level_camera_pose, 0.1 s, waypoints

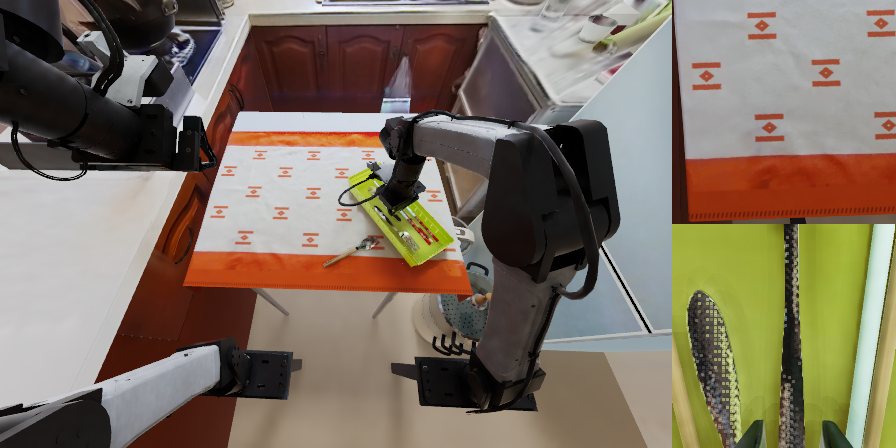R 146 531 344, 1 100 -2, 85 0 52, 20. L -237 248 252, 2 89 46, 100 -1 -4, 98. Camera 558, -2 87 49, 100 2 0
R536633336501600498585500552020 L441562313502589546600499496098

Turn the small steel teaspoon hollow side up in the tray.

R537637336501600498585500552018
